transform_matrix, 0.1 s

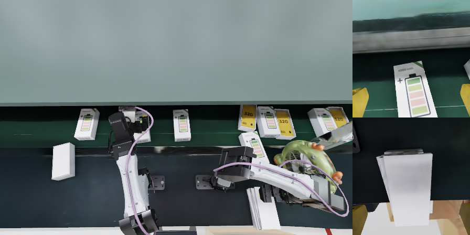R -72 -393 170, 2 -2 -100, -3 -100 2, 94. L 272 221 223, 84 -1 -55, -2 -100 -1, 94. Camera -104 23 944, 46 -1 -89, -1 -100 0
right matrix: 0.999 -0.031 0.025 -0.072 -0.030 -0.999 -0.024 -0.393 0.025 0.023 -0.999 0.170; gripper: 0.094
left matrix: 0.550 -0.020 0.835 0.272 -0.020 -1.000 -0.010 0.221 0.835 -0.011 -0.550 0.223; gripper: 0.094

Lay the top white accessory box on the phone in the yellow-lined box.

right matrix: 1.000 -0.030 -0.008 -0.077 -0.030 -1.000 0.003 -0.388 -0.008 -0.003 -1.000 0.168
left matrix: 0.550 -0.020 0.835 0.272 -0.020 -1.000 -0.010 0.220 0.835 -0.011 -0.550 0.223
